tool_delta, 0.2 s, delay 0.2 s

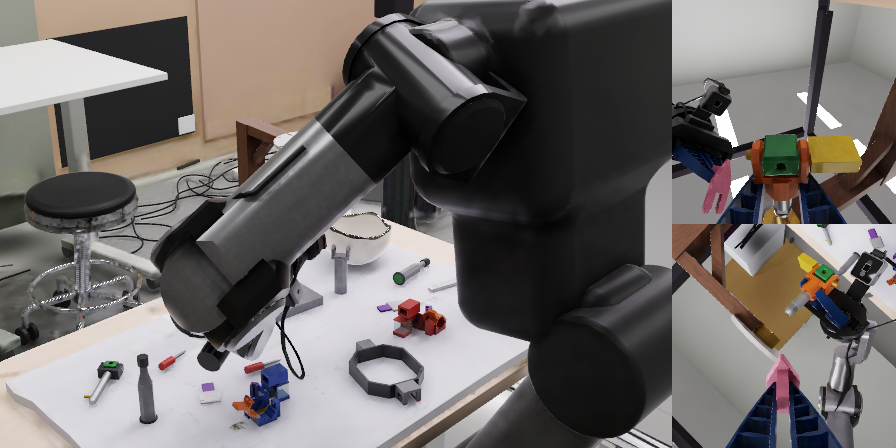R 58 416 1325, -85 23 -47, 48 71 -52, 8. L -48 516 1287, 35 -21 91, -93 5 37, 22. Camera 768, 0 40 92, 100 0 0

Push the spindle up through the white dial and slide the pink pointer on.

R500500500500500500492 L493500504500499504478
